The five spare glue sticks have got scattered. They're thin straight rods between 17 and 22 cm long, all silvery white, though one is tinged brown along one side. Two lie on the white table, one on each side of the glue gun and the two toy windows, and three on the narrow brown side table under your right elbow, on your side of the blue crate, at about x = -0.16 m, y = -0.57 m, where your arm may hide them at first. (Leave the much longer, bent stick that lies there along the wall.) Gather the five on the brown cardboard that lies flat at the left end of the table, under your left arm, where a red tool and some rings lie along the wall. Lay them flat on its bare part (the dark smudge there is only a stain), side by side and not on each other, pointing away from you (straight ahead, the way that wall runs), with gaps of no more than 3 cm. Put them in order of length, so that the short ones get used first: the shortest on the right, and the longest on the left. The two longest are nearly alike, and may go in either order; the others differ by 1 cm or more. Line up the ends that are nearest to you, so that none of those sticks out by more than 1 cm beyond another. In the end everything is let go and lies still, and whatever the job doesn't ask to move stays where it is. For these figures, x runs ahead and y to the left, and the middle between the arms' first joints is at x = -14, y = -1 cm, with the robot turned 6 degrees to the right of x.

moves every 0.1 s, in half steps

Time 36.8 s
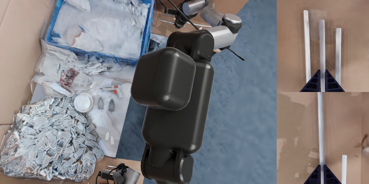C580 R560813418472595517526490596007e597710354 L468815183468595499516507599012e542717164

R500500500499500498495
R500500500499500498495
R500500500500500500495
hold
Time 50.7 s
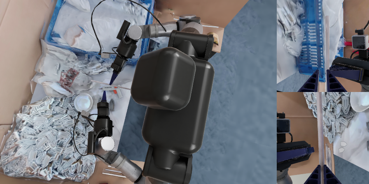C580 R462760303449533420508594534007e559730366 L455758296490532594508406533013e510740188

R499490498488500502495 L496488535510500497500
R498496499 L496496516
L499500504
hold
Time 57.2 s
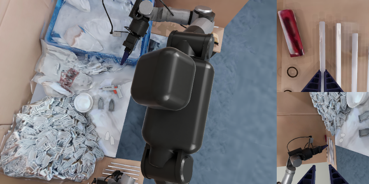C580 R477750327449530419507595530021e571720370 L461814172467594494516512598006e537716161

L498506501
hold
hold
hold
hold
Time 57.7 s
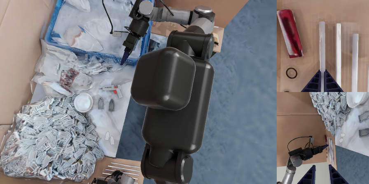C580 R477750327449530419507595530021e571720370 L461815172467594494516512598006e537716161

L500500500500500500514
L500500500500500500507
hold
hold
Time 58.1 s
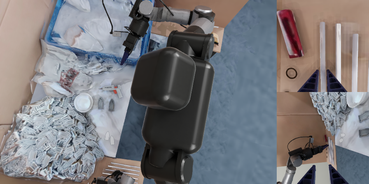C580 R477750327449530419507595530021e571720370 L461815172467594494516512598014e537716161

hold
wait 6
L500478500
L500456500
L501410510502500499500
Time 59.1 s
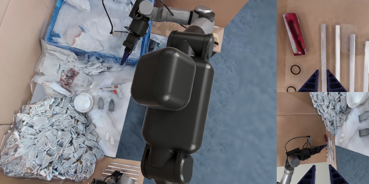C580 R477750327449530419507595530021e571720370 L461808173468595494516511598013e538713159

L503376524506500498500
L500382534506502500500
L500404535506502500500
L502438527506500500500
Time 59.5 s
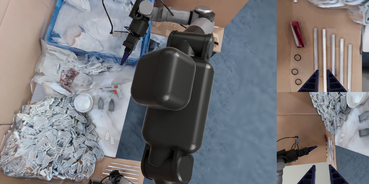C580 R477750327449530419507595530021e571720370 L462787180469595499516506599013e538703154

L500460515
L504482505
L501494502
hold
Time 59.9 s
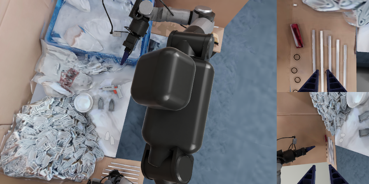C580 R477750327449530419507595530021e571720370 L462783181468595500516505599013e538701154

hold
hold
hold
hold
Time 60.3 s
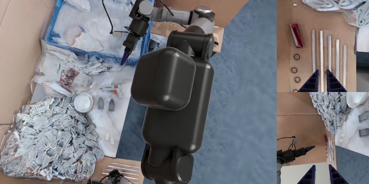C580 R477750327449530419507595530021e571720370 L462783181468595500516505599013e538701154

hold
hold
hold
hold
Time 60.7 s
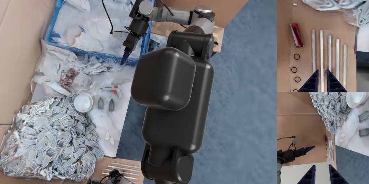C580 R477750327449530419507595530021e571720370 L462783181469595500516505599013e538701154

hold
hold
hold
hold
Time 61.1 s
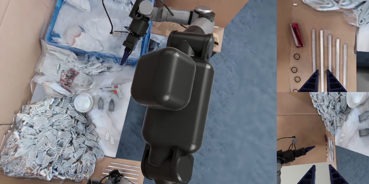C580 R477750327449530419507595530021e571720370 L462783181469595500516506599013e538701154

done
